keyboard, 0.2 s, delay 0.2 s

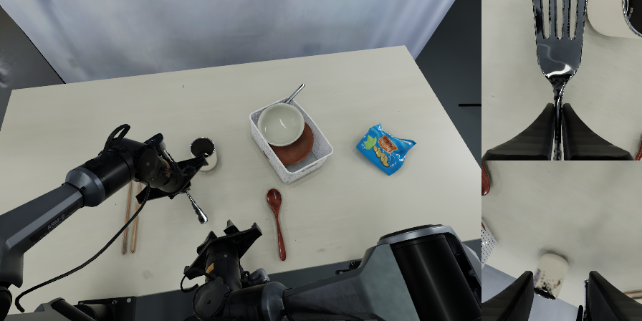R -38 595 137, -6 72 69, -83 35 -44, 39. L -134 608 248, 15 97 17, 85 -22 48, 4. Camera 718, 0 89 46, 100 0 0

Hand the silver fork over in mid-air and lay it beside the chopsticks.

R> d35 r4 w52 k5 e16 j7 x6 L> a32 f22 s17 k8 e10 j3 x4
